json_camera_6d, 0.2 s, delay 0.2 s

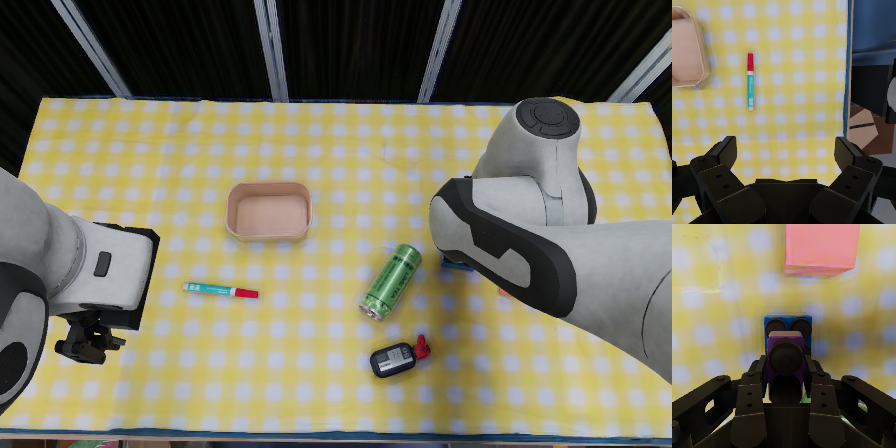R 240 11 806, 1 40 92, -21 90 -39, 30. L -256 96 550, -2 36 93, -8 93 -36, 85. Camera 862, 0 -37 -93
{"right": {"position": [0.240, 0.011, 0.806], "rotation": [0.978, 0.186, -0.095, -0.208, 0.898, -0.388], "gripper": 0.030}, "left": {"position": [-0.256, 0.096, 0.550], "rotation": [0.996, 0.085, -0.009, -0.083, 0.928, -0.363], "gripper": 0.085}}

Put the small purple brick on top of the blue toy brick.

{"right": {"position": [0.246, 0.021, 0.808], "rotation": [0.980, 0.187, -0.071, -0.200, 0.906, -0.372], "gripper": 0.000}, "left": {"position": [-0.256, 0.096, 0.550], "rotation": [0.996, 0.085, -0.009, -0.083, 0.928, -0.363], "gripper": 0.085}}
